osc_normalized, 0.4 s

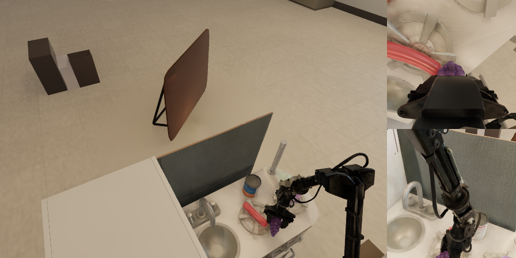R 237 -57 74, -18 18 -97, -75 -66 2, 38. Camera 49 362 891, 63 -32 -71, -45 -89 0

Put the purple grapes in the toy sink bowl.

[0.085, 0.359, 0.001, 0.004, 0.011, -0.363, 1.00]
